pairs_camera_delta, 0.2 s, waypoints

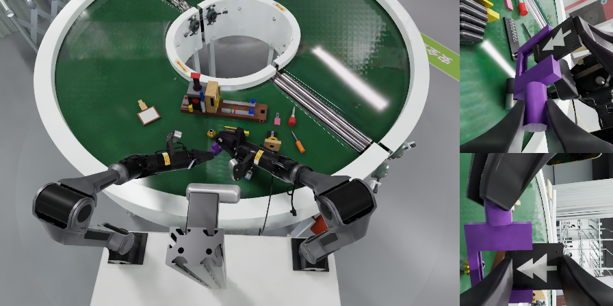R -22 -42 882, -81 -40 43, -9 -64 -77, 41. L -69 10 881, 88 -12 45, 44 -14 -89, 18. Camera 921, 1 -47 -88

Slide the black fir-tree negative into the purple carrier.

R: position x=+0 y=+5 z=+4 rotation rx=-1.1 ry=+1.2 rz=-0.7 grip=-41 | L: position x=+0 y=-1 z=-2 rotation rx=+0.0 ry=+0.3 rz=-0.6 grip=-18
